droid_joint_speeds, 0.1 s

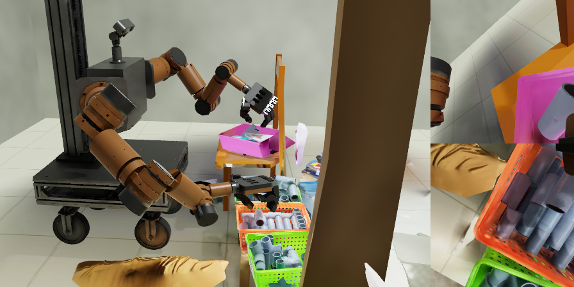R joints 135 -48 1 67 -73 -49 -35, 583 -299 139, 7 9 -99, -99 13 -6, 59, tips -95 -72 150, -110 -133 155, -85 -150 152, -37 -90 42, -19 -109 35. L joints -127 -86 -98 112 0 -90 -145, 552 274 334, -27 51 -81, 95 27 -15, 57, tips -95 73 150, -108 132 156, -83 148 151, -36 90 43, -18 109 35. Camera 568 -1835 973, -10 93 -34, 99 11 0

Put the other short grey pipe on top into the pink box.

[0.00, -0.09, -0.09, -0.24, -0.12, -0.04, 0.24, 0.61, 0.000, 0.000, 0.000, 0.000, 0.000, 0.000, 0.000, 0.000, 0.000, 0.000, 0.000, 0.000, 0.000, 0.000, 0.000, 0.00, 0.00, 0.00, 0.00, 0.00, 0.00, 0.00, 0.63, 0.000, 0.000, 0.000, 0.000, 0.000, 0.000, 0.000, 0.000, 0.000, 0.000, 0.000, 0.000, 0.000, 0.000, 0.000]
